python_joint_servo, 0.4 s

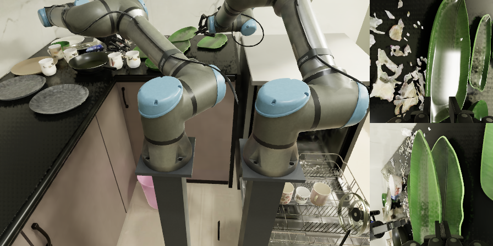R joints -78 -149 -63 -26 143 39, 833 114 944, 17 83 -53, -10 -52 -85, 3. L joints -44 -159 -27 -114 49 45, 755 489 893, 22 -74 -64, 12 -63 77, 24. Camera -561 9 1393, 79 11 -60, 11 -99 -5
right.servo_j([-1.357, -2.599, -1.091, -0.461, 2.488, 0.683])
right.gripper.move(0.003)
left.servo_j([-0.773, -2.782, -0.478, -1.994, 0.863, 0.789])
left.gripper.move(0.024)

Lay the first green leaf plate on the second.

right.servo_j([-1.345, -2.616, -1.079, -0.396, 2.457, 0.758])
right.gripper.move(0.000)
